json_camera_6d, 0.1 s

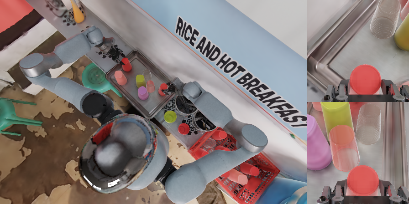R 74 -104 1094, -45 -16 88, 61 -77 18, 52. L -207 -298 1137, 46 26 85, -13 96 -23, 51. Camera 1142, -1 -22 -98
{"right": {"position": [0.074, -0.104, 1.094], "rotation": [-0.648, -0.619, -0.444, 0.613, -0.770, 0.177], "gripper": 0.052}, "left": {"position": [-0.207, -0.298, 1.137], "rotation": [0.878, 0.008, -0.479, -0.133, 0.965, -0.227], "gripper": 0.051}}

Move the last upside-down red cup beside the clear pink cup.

{"right": {"position": [0.074, -0.111, 1.064], "rotation": [-0.650, -0.617, -0.444, 0.611, -0.771, 0.176], "gripper": 0.049}, "left": {"position": [-0.207, -0.304, 1.110], "rotation": [0.877, 0.011, -0.481, -0.134, 0.966, -0.222], "gripper": 0.049}}
